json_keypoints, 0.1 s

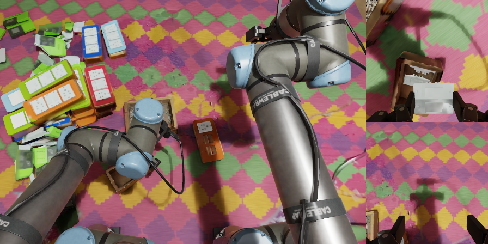R 548 -287 410, 47 0 -88, 2 -100 1, 88. L 268 96 107, -17 16 -97, -61 -79 -3, 56. Camera 25 -36 974, 42 -2 -91, 1 -100 2
{"right": {"points": [490.9, -286.7, 515.5, 546.8, -233.5, 409.0, 548.4, -341.1, 410.5]}, "left": {"points": [287.4, 76.2, 224.0, 244.3, 65.3, 106.2, 290.8, 125.9, 108.4]}}

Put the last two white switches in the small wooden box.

{"right": {"points": [490.9, -286.7, 515.7, 546.8, -233.5, 409.2, 548.4, -341.1, 410.7]}, "left": {"points": [270.9, 130.5, 213.8, 228.2, 138.6, 98.6, 270.1, 174.9, 98.9]}}
